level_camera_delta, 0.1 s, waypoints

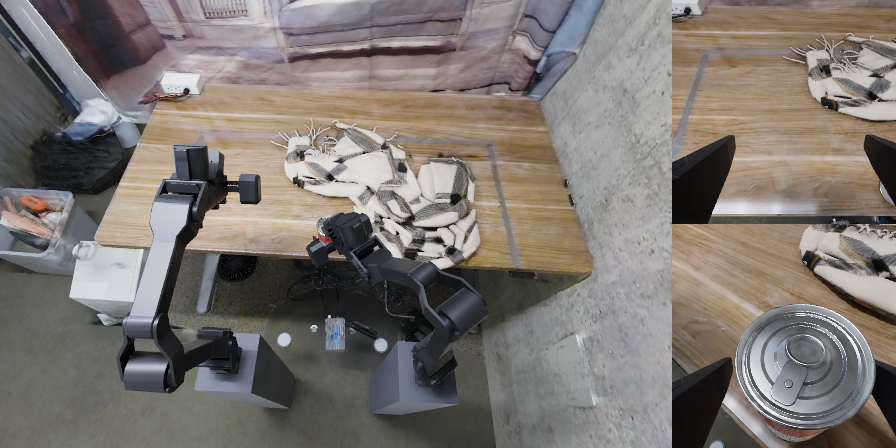R -21 865 477, -47 57 68, 82 0 57, 86. L -251 657 493, 6 65 76, 100 -2 -6, 86. Camera 942, 0 87 50, 100 0 0

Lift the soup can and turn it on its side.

R497502503501500500500 L500500500500500500500
